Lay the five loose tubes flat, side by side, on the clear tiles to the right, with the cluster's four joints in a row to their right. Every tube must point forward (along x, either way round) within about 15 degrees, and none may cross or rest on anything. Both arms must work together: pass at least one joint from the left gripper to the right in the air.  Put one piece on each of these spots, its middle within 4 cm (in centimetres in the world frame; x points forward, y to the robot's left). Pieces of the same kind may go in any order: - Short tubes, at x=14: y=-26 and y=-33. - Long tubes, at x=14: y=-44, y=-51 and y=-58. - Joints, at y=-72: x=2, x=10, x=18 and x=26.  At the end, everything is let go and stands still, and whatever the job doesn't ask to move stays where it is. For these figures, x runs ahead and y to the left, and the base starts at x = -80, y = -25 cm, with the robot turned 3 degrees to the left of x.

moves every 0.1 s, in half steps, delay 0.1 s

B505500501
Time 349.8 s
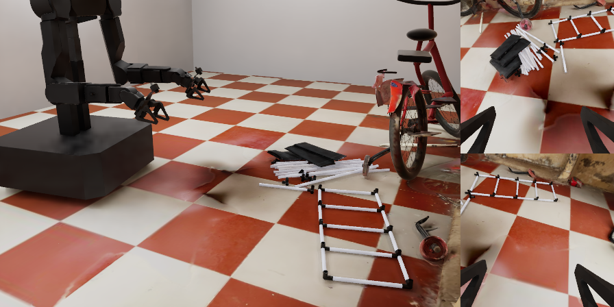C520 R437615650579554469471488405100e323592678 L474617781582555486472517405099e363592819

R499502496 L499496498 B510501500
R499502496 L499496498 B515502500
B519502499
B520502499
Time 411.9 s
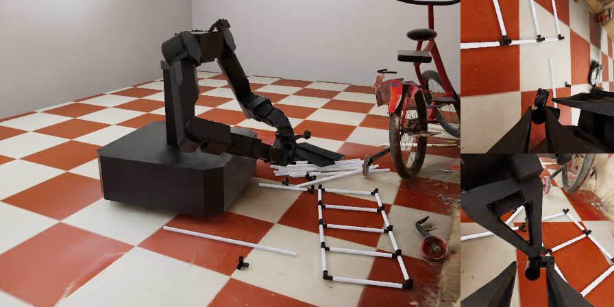C520 R565661662563545563575486435033e474607597 L569662665511565425465432436015e538624773

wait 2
R501500497501500502467
R501502497501500502467
R501500497500502500481
R502500499500502500487
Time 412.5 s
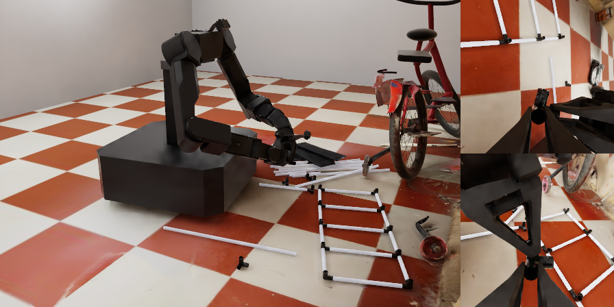C520 R565661662563545563575486435014e474607596 L569662665511565425465432436015e538624773

R501500502500500500487
R500502500500500500487
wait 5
L500502500500500500518
L501502502500500500518
L501502502500500500516
hold
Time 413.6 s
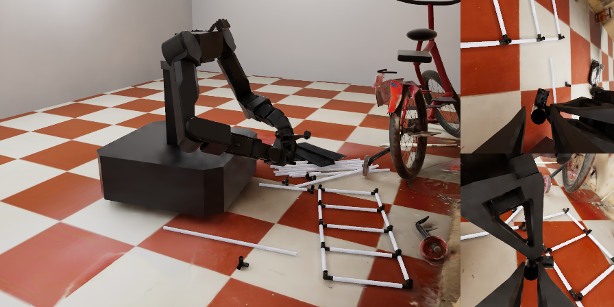C520 R565661662563545563575486435014e474607596 L569662665511565425465432436030e539624773

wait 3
L498494511
L497484522
R486492486 L497474546502498499500
R473482472 L496468561504496501500
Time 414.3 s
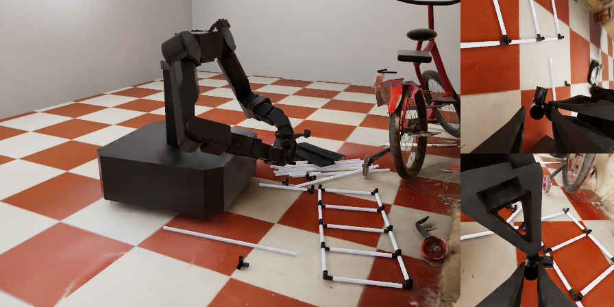C520 R565661661563546563575486435014e472606595 L569660668511566425465432435030e538623776

R449496440499512509490 L508494582513484500500
R436510423498522518490 L520520591519474500500
R413540410496530529490 L525544599525468499500
R407552401495534534490 L530552602528464501500
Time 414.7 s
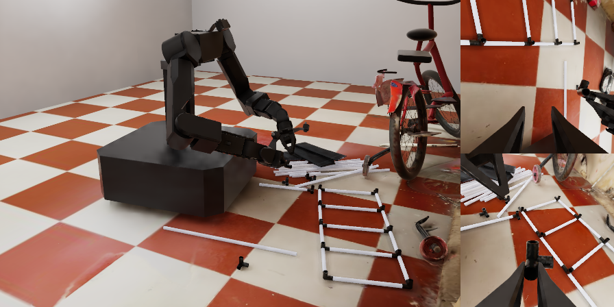C520 R555662644566555552565492425014e462600589 L573662685522575438477442422030e537622784

R409552394495536534490 L532552601528462501500
R412550391494538532490 L533552599530462500500
R410552392494538532490 L532554601530464500500
R409552394495538534490 L535556602530464500500
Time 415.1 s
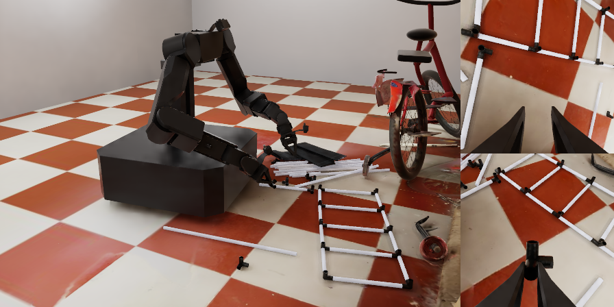C520 R538672621563571531542502409014e449593585 L579670703536585461498459409030e533623788

R410556390493538534490 L536564612532460501500
R410556386493538534490 L534566613532460501500
R407560378492540537490 L532566607531460504500
R406560374490540538490 L528566602531460504500
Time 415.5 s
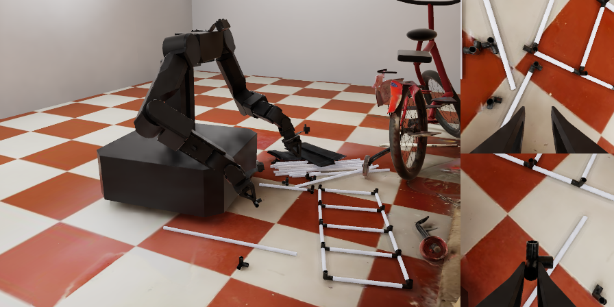C520 R522681600550586513515506401014e443588583 L588680725543590492524480405030e532624787

R407560376491540535490 L528568596529462503500
R405560377491540535490 L529568594529462503500
R405582389491532529490 L532576582523470505500
R411602405495524521490 L535582562517480505500
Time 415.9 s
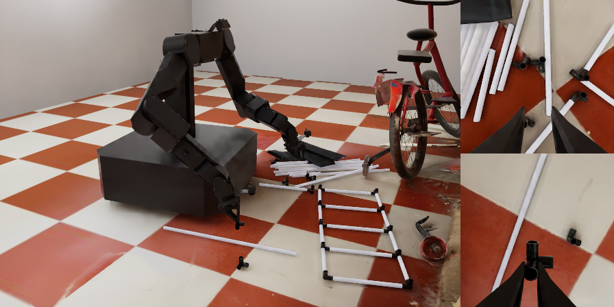C520 R507691577532595498490501401014e442588583 L594693742542589518545497411030e531625783

R425618440498514513490 L533572544510486503500
R443622472499506509490 L523568530504492505500
R471592485498502505490 L511556519501496504500
R485568486498504505490 L508542516503496503500
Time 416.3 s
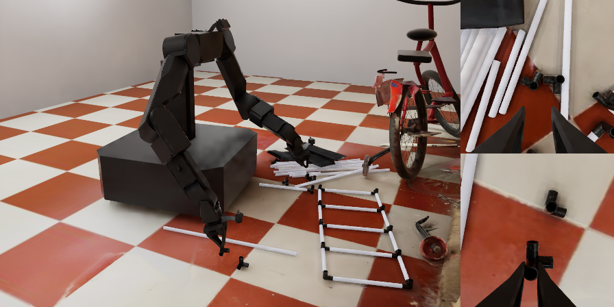C520 R496711570527596497484501401014e447597587 L600704748542588523548500412030e533626778

R490536491 L503524508
R494518494 L500510500
R497508503 L501504496
R498508507 L501504496
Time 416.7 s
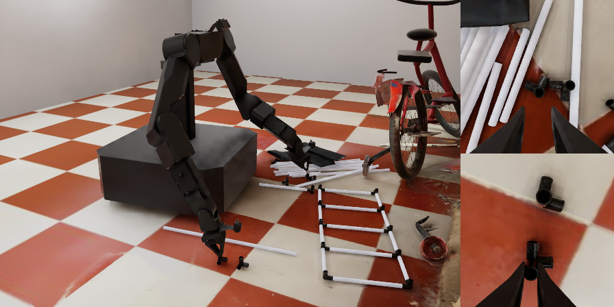C520 R495715567526596495482500402014e451601590 L601707750540588524549502413030e534626776

R500508506 L498504494
R500508506 L500504494
R500508506 L500502494
R502506506
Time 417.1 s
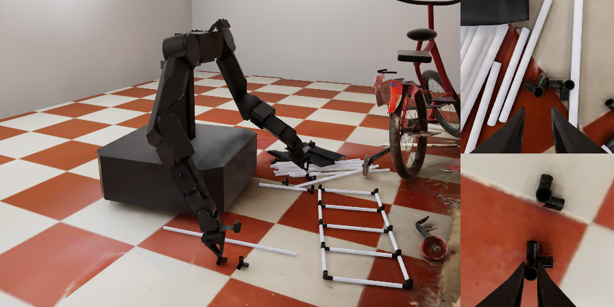C520 R495715567526597495483500401014e451601590 L601707749540588524549501413030e534626776

R502504506
hold
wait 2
R501502502500500500521 L503508503
R501502502500500500521 L506514504
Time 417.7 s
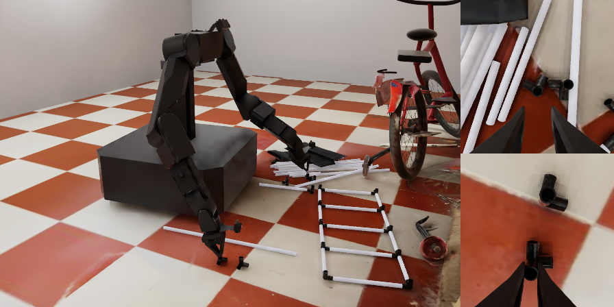C520 R495716568526597495483500401016e451601590 L601707749540588523549501413030e534626775

R500494500500500500518 L507522508500498500500
R500486500 L507526508
R501474502 L506532511
R497464497 L507534514
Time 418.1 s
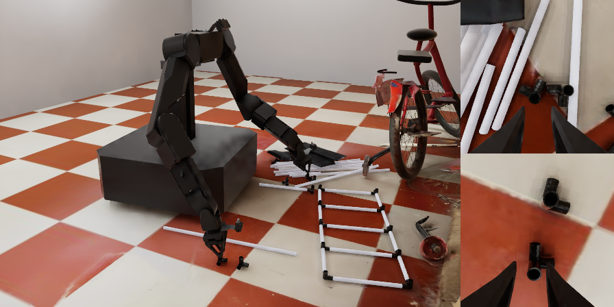C520 R497714569526597495484499401033e450600589 L603711749541588522549499413030e536626773

R489464493 L506532517
R489468500 L504528516
R494476506 L502524512
R496480506 L501520508
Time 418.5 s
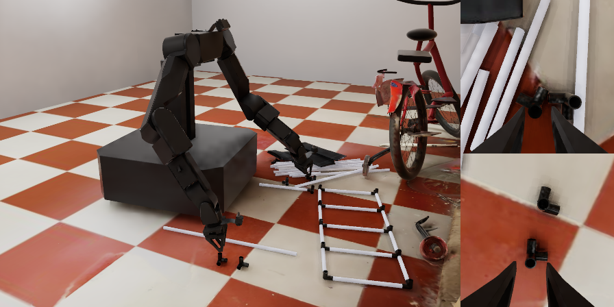C520 R497707568526596495484499401033e446596586 L605716751541588523550500413030e538625770

R492488503 L498512507
R491494499 L498508505
R490498497 L497504503
R490500497 L497504503
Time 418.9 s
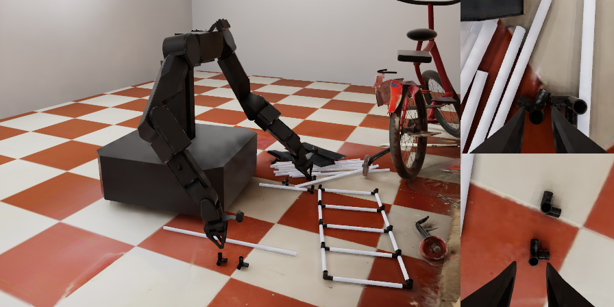C520 R497706569526596495485499401033e445594586 L605717752540588524550500413030e539624769

R489500498
R489500498
R490500497
hold
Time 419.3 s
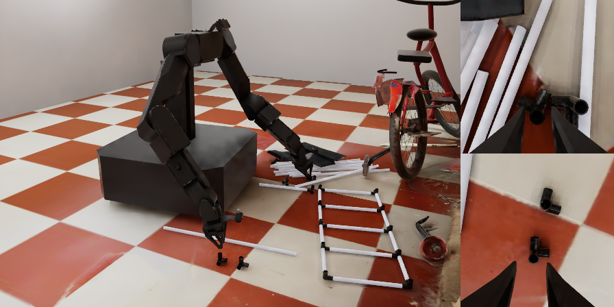C520 R496706568526597495484500401033e445594586 L605717752540588524550500413030e539624769

hold
hold
hold
R504484505 L500502500498500501470
R511466507 L498504501498500501470
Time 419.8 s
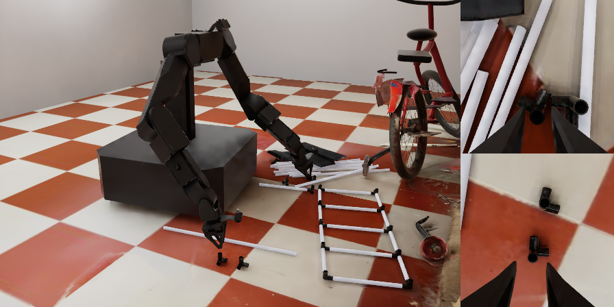C520 R496705568525597495483499402033e443592585 L605717752540588523550500413018e539624769

R524432515 L499502504500500500482
R533410522 L499502504500500500487
R547398543505488490500 L499476504500500500487
R558400556507482485500 L499450503500500500487
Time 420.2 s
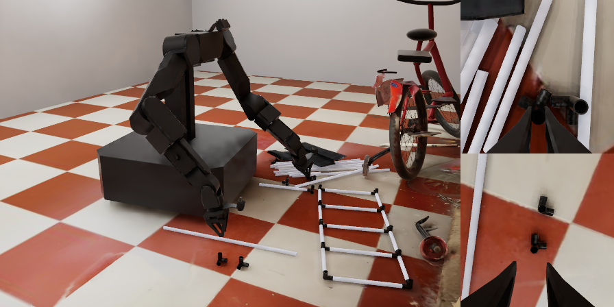C520 R500689570526596495484499401033e440584581 L604716752538589524552501414014e538624772

R565422574512472479500 L501408478495518491490
R571442585513462472500 L497380461491532486490
R568460584514458469500 L482396421485552482490
R569466579514460469500 L468418393480568480490
